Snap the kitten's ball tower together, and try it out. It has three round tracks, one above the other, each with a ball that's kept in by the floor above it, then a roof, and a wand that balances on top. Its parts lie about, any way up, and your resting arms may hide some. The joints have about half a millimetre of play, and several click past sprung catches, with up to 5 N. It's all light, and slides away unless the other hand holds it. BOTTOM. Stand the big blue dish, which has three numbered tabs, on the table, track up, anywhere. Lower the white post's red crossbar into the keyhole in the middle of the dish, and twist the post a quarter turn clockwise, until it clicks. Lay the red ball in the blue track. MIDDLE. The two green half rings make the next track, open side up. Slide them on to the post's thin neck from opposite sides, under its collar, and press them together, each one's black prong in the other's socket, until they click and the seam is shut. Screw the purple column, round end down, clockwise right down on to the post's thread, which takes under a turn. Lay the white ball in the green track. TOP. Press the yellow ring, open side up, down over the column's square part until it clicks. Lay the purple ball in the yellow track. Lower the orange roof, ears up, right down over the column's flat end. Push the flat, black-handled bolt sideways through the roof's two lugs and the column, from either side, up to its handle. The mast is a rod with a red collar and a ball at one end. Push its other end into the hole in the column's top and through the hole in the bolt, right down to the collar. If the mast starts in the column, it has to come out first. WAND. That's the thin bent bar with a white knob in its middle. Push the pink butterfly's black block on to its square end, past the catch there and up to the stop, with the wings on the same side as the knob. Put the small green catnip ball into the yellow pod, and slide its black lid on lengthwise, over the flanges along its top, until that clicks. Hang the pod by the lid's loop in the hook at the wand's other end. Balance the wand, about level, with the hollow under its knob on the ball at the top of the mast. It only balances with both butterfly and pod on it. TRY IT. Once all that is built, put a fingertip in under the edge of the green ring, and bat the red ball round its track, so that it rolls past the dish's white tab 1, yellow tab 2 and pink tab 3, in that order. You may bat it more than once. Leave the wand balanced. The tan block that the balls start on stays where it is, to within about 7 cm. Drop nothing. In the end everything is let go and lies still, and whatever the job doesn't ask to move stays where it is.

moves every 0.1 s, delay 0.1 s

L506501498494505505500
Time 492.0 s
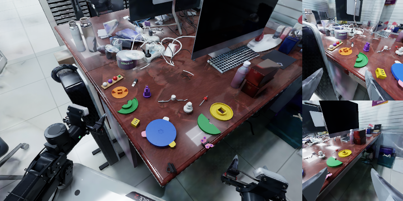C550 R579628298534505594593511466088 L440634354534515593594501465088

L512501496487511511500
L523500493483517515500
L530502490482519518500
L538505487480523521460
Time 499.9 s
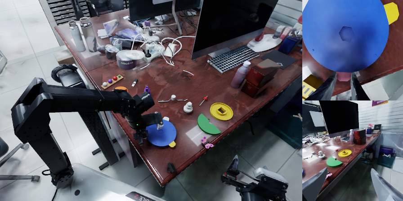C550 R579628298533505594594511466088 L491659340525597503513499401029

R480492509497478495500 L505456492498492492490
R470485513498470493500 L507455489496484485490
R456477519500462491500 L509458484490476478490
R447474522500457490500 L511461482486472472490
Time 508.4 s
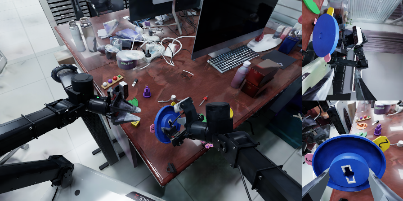C550 R514626332438562548575528560075 L489601325597508476507400497044

R497541498462513473490 L499508497496502502500
R497541497467511471490 L499507497496502502500
R498540496470509470490 L499506496496502502500
R500539497475507471490 L499507496495502502500
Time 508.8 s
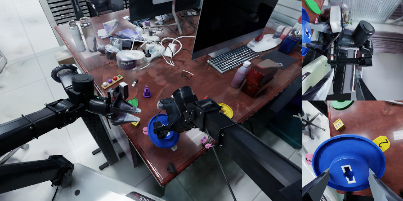C550 R511640334470593521590520539075 L489601325597508476508400496044

R502538496479505472490 L499507497495502502500
R503539495485504479490 L499506497495502502500
R503539495490502485490 L499506497495501502500
R504523496495502492490 L499506497495501502500
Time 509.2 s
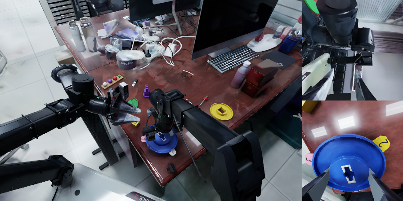C550 R510656334496600502594503534075 L489601325597508476508400497044

R503507498499501496490 L499506497496501502500
R502498499 L500507497496501502500
R503498497 L500508498495501502500
R503498496 L499508498495501502500
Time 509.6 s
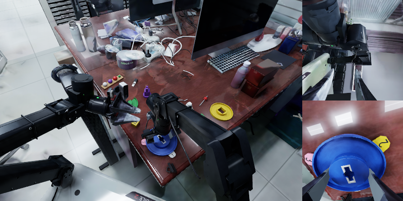C550 R510659334498600501594501533075 L489601325597508476507400496044

R503498497 L499507498495501503500
R502497497 L500507498495501503500
R502497497 L500507498495501502500
R503497497 L499507498496501502500
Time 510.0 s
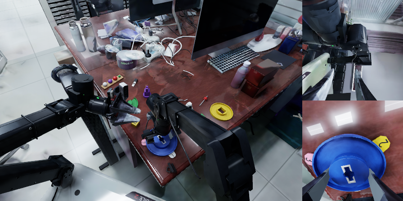C550 R510659334498600501594501533075 L489601325597508476507400497044

R503497497 L499507499496501502500
R503497497 L499508498495501503500
R503497497 L500507497495501502500
R503497497 L500507497496501502500
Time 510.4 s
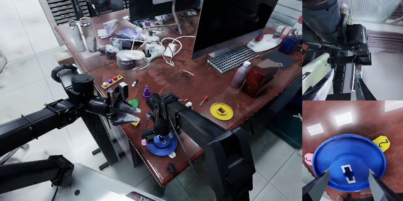C550 R510659334498600501594501533075 L489601325597508476508400497044

R502498497 L499506498496501502500
R501499498 L499507499495501503500
L500507498495501503500
L500507498496501502500
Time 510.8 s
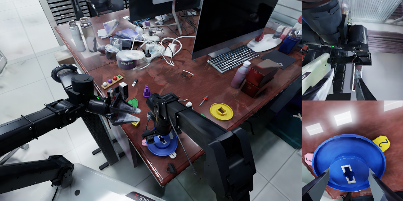C550 R511658333499600501594500533075 L488601325597508476508400497044

L499507498496501502500
L499507498496501502500
L500507498496501502500
L500507498496501502500
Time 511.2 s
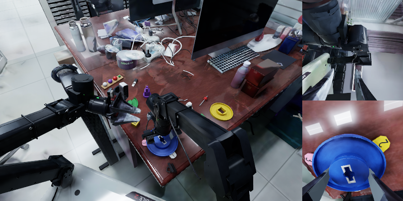C550 R511658333500600501594500533075 L489601325597508476507400496044

L499507498496501502500
L499507498496501502500
L500507498495501502500
L500507498495501502500
L499507498495501502500
L499508498495501503500
L499508498495501503500
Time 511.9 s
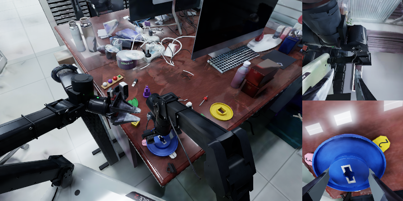C550 R511658333500600501594500533075 L489601325597508476507400496044

L499508497495501503500
L500507498496501502500
L500506498496501502500
L500506498496501502500
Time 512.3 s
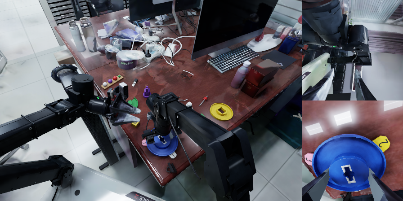C550 R511658333500600501594500533075 L488601325597508476508400497044

R500503500 L500507498496501502500
R500505500 L499506499496501502500
R500506500 L499506499496501502500
R500506500 L500506498496501502500
R500504500500500500514 L500506498496501502500
R500503500500500500512 L500506498496501502500
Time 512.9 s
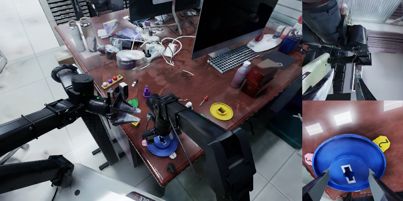C550 R511659333500600501594500533075 L488601325597508476508400497044

R501503500500500500509 L499506498496501502500
R501503500 L499506498496501502500
R501503499 L500506498496501502500
R501503500 L500506498496501502500
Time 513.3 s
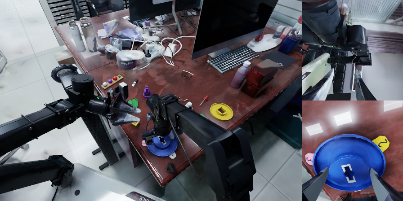C550 R511659333499600501594500533085 L488601325597508476508400497044

R501496500 L499506498496501502500
R500490500 L499506499496501502500
R501480499 L500507498496501502500
R501474498 L500506497496501502500
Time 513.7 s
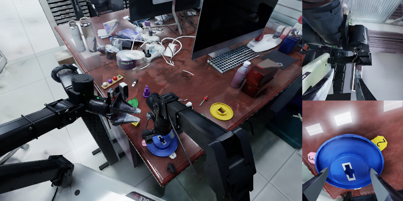C550 R511656334499600501594500533085 L488601325597508476508400497044

R506467496 L500506498496501502500
R512465494 L499506499496501502500
R524466490500502501500 L499506499496501502500
R532468488503504502500 L500507498496501502500
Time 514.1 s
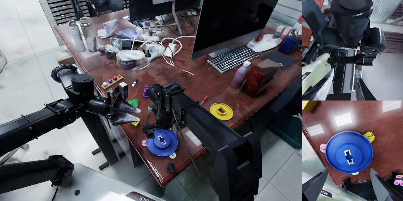C550 R514642332499600503595500532085 L489601325597508476508400497044

R541470486507506505500 L506508502498494506500
R546471486510508507500 L512508508500486511500
R551472486515510509500 L520516514501482517500
R554474487518511509500 L525526518500482520500
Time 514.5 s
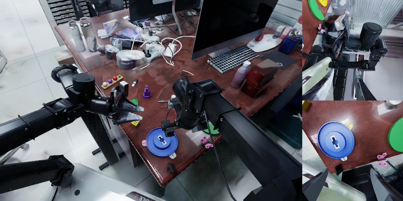C550 R533629326493598516598504520085 L493601328598517490516402494044

R556475487521511507500 L531537522501482525514
R556476488523511506500 L534540525504481528514
R554478489523510503500 L537542528508482531509
R553480490524510501500 L538545529511483534500
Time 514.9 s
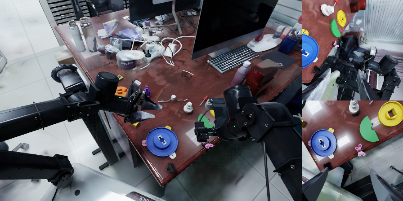C550 R556619318492589544600508504085 L507611337588546513547412493058

R548482491523509498500 L538547530514485536500
R544483493522509496500 L537548531516486538500
R536486496522509494500 L534547531518489538500
R531488498522509492500 L531546530519492537500
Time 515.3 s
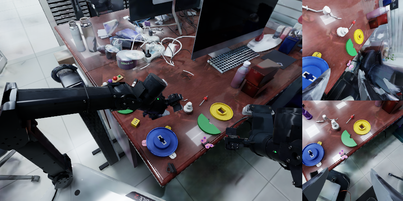C550 R573613312504574567599504490085 L526625349558571539580441487058

R518492502514505494500 L526544528520494535500
R508495505507501497500 L523541527520496534500
R502499505 L518537525518497530500
R501501504 L514534525516498527500
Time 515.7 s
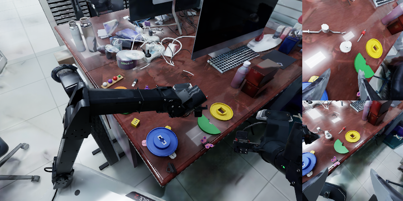C550 R577611312511565575599501485085 L540638360529574561596478481058

R501500504 L508532524512499521500
R501500504 L505532523508499515500
R500501504 L499521514503499509500
R500501504 L495511505501499506500
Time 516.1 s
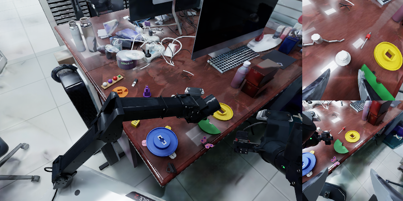C550 R577611312511565575599501485085 L545648368517570569598496480058

R501500504 L493504501500499504500
R501501504 L493505498500499504500
R501501504 L493506497499499504500
R500501504 L493506497499499504500
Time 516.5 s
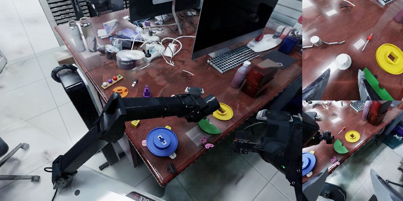C550 R577611312511565575599501485085 L545648369517569570598496480058

R500501504 L493506497499499504500
R501501504 L493506497499499504500
R501501504 L493506497499499504500
R501501504 L495505498500500503500
R501500504 L496505498
R501500504 L496505499
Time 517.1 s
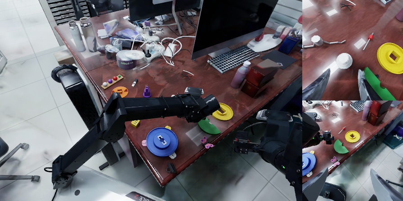C550 R577611312511565575599501485085 L544649369516570570598498480058

R501501504 L496503499
R501501503 L496503499
R500500504 L495503499
R500501504 L495503499
R500501504 L496503499
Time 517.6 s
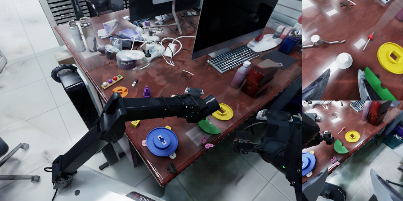C550 R577611312511565575599501485085 L544649369516570570598498480058

R501501504 L496502499
R501500504 L496501499
R501500504 L496501499
R501501503 L496501499
R501500503 L496502499
R500500504 L496502499
R500501504 L496501499
R500501504 L496502499
R500501504 L497508505
R500501504 L498512510
R501501504 L499515512
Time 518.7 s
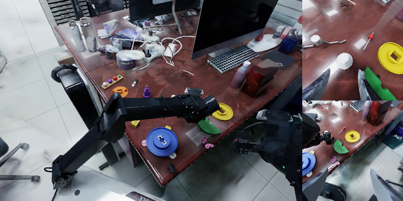C550 R577611312511565575599501485085 L545649370516569570598498480058

R501501504 L500515510
R501501504 L501512508
R501500504 L501510505
R501500504 L501510504
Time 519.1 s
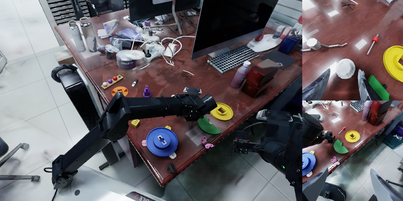C550 R577611312511565575599501485085 L544653374515569571598499481058

R500501504 L500510505
R500501504 L500511505
R501500504 L500510504
R501500503 L500508501
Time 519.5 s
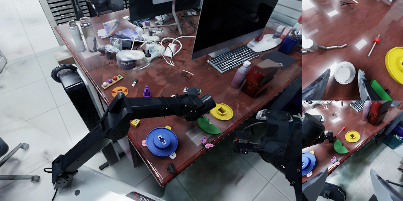C550 R577611312511565575599501485085 L545655376515569570598499481058

R501500503 L500506500
R500501504 L500504499
R500501504 L499505499
R500501504 L499505499
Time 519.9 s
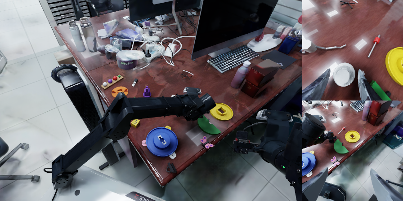C550 R577611312511565575599501485085 L545655376515569571598499481058

R501501504 L499505499
R501500504 L499506499
R500500502 L498506498
R500500502 L498506498
